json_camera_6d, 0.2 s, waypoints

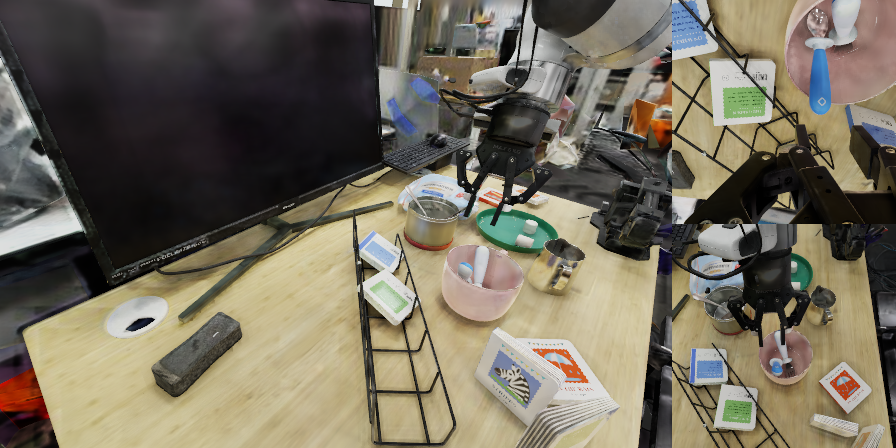R 232 -15 516, -28 94 18, 84 33 -43, 36. Camera 439, 3 -85 -53
{"arm": {"position": [0.232, -0.015, 0.516], "rotation": [0.467, -0.035, 0.884, 0.840, 0.331, -0.430], "gripper": 0.036}}

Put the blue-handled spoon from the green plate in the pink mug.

{"arm": {"position": [0.233, -0.013, 0.515], "rotation": [0.469, -0.040, 0.882, 0.839, 0.333, -0.431], "gripper": 0.036}}
